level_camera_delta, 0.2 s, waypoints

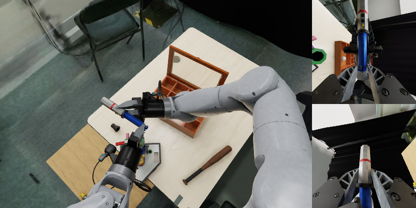R -127 658 330, -97 -17 -16, -14 97 -22, 26. L -37 655 260, 33 26 91, 14 -96 23, 23. Camera 902, 0 88 47, 100 0 0

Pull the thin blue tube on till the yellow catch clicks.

R500500500500500500474 L499499500500500500509
